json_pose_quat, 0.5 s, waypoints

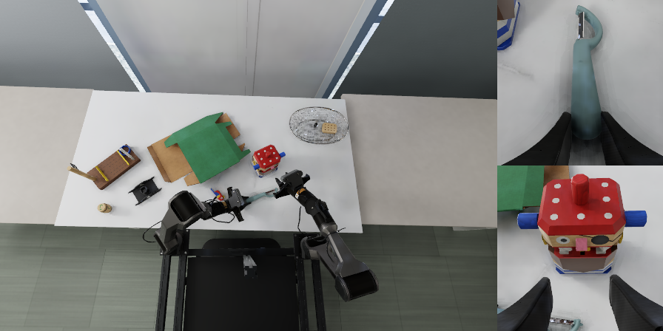R 268 -164 173, 64 41 -65, 52 -85 -2, 46. L 191 -18 14, 32 -76 -56, -92 -38 -1, 24. Camera 0 0 1108, 32 -2 -95, 3 -100 3
{"right": {"position": [0.268, -0.164, 0.173], "rotation": [0.125, -0.874, -0.242, -0.402], "gripper": 0.046}, "left": {"position": [0.191, -0.018, 0.014], "rotation": [0.257, 0.735, -0.492, 0.389], "gripper": 0.024}}

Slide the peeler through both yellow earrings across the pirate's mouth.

{"right": {"rotation": [0.124, -0.875, -0.242, -0.401], "gripper": 0.045}, "left": {"position": [0.198, 0.029, 0.059], "rotation": [0.250, 0.742, -0.483, 0.391], "gripper": 0.000}}
